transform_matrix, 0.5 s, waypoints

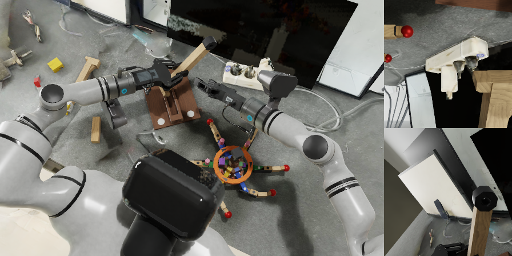R 392 127 241, 23 90 -38, 60 -44 -67, 45. L 410 212 211, 80 -54 -26, 56 83 -1, 20. Camera 2 -65 1013, 32 19 -93, 51 -86 0
right matrix: 0.764 0.603 0.232 0.392 0.073 -0.438 0.896 0.127 0.642 -0.667 -0.378 0.241; gripper: 0.045
left matrix: -0.224 0.556 0.800 0.410 0.141 0.831 -0.538 0.212 -0.964 -0.008 -0.265 0.211; gripper: 0.020

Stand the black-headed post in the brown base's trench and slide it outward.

right matrix: 0.763 0.604 0.231 0.392 0.074 -0.437 0.896 0.127 0.642 -0.667 -0.378 0.241; gripper: 0.046
left matrix: -0.178 0.585 0.791 0.410 0.116 0.811 -0.574 0.203 -0.977 -0.010 -0.213 0.215; gripper: 0.000
